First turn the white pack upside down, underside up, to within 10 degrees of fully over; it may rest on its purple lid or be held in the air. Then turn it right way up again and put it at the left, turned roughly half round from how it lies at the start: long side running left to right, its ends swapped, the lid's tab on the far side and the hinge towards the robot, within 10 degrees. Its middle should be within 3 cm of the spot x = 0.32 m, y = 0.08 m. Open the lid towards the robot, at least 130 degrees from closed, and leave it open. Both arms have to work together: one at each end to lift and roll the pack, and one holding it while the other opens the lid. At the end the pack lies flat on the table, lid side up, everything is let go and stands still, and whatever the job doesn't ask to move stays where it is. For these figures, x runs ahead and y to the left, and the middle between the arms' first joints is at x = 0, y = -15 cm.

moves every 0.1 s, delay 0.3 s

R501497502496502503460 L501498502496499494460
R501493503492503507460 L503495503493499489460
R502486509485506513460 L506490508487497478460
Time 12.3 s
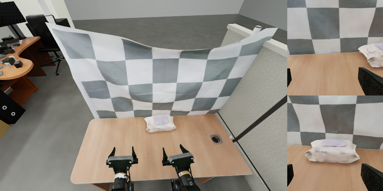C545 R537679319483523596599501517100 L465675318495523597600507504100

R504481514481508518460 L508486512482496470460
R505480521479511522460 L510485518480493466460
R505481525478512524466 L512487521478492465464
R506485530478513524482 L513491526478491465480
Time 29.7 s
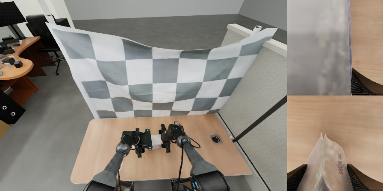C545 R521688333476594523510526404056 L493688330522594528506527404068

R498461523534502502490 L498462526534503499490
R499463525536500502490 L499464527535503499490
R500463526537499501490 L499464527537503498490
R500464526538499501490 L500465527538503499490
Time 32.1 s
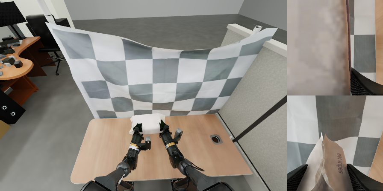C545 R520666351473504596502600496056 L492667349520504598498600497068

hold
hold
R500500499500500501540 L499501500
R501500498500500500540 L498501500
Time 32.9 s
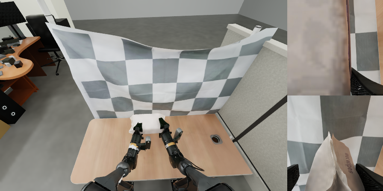C545 R520663351473500596500600500097 L492666349520503598491600499068

R525516473496508497500 L444510501491480455490
R524523473494507496500 L454505502493481445490
R519524479492505496500 L466501503497484440490
R515524485491504495500 L471501503499484438490
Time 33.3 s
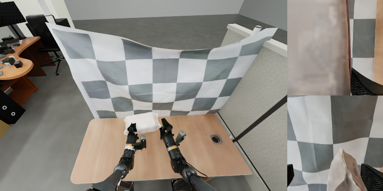C545 R524658344477495597497600505099 L477669350503509600509599491068

R508524491491503495500 L475500504502484437490
R505524496491502495500 L478500506503484438490
R504522498492501496500 L480501506504484438490
R503522499492501496500 L481503506504484439490
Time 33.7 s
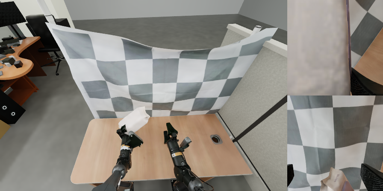C545 R529658338481494598497600506099 L469671350493516598563578492068

R502522499493500496500 L483504506505483439490
R502521499493500495500 L485505506506483440490
R501518500494500496500 L486506506507482441490
R500512500495500498500 L486507506507482441490
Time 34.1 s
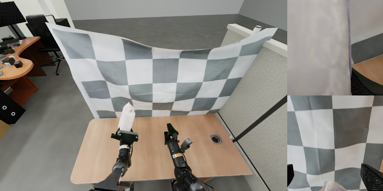C545 R529659338482495598497600504099 L463674351487522597596528506068

R500507500 L488507506508481442490
R501504500 L489507506509480443490
R501502500 L489510505509479445490
L490511505510479445490
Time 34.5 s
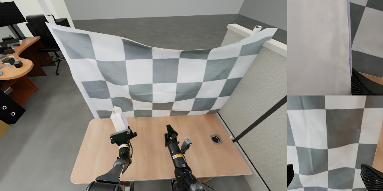C545 R529663338482501598500600499099 L459679352484529594592469526068

L492513506510478447490
L492514506511477448490
L492516506509478455490
L493518505508479462490
